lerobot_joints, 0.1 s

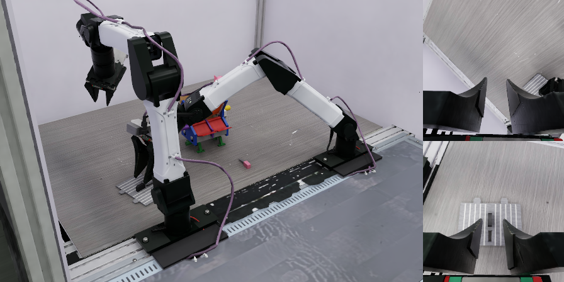R joints 63 142 109 -2 -34 -23, 213 293 43, -19 86 -47, 97 22 1, 35. L joints 1 97 95 -59 11 47, 400 306 210, 49 -19 -85, -69 -68 -25, 35. Camera -726 720 745, 71 -50 -50, -58 -82 0
{"right_j1.pos": 62.7, "right_j2.pos": 141.9, "right_j3.pos": 108.5, "right_j4.pos": -1.9, "right_j5.pos": -34.3, "right_j6.pos": -22.8, "right_grip.pos": 39, "left_j1.pos": 1.1, "left_j2.pos": 97.0, "left_j3.pos": 95.4, "left_j4.pos": -59.1, "left_j5.pos": 11.2, "left_j6.pos": 47.2, "left_grip.pos": 39}

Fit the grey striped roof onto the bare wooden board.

{"right_j1.pos": 63.5, "right_j2.pos": 143.8, "right_j3.pos": 109.1, "right_j4.pos": -2.1, "right_j5.pos": -32.9, "right_j6.pos": -22.6, "right_grip.pos": 38, "left_j1.pos": 1.1, "left_j2.pos": 97.0, "left_j3.pos": 95.4, "left_j4.pos": -59.1, "left_j5.pos": 11.2, "left_j6.pos": 47.2, "left_grip.pos": 39}
